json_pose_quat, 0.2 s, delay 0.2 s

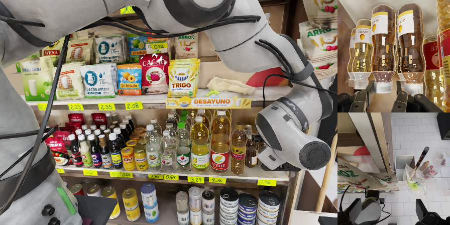R 349 -370 615, 47 -1 -88, -3 -100 -1, 88. L 520 -243 151, 93 3 -38, -3 100 0, 39. Camera -206 -14 556, 91 20 -37, 18 -98 -8
{"right": {"position": [0.349, -0.370, 0.615], "rotation": [0.001, -0.970, 0.015, -0.244], "gripper": 0.088}, "left": {"position": [0.520, -0.243, 0.151], "rotation": [0.559, -0.013, 0.829, 0.010], "gripper": 0.039}}

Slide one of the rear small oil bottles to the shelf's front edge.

{"left": {"position": [0.524, -0.251, 0.149], "rotation": [0.559, 0.001, 0.829, 0.000], "gripper": 0.040}}
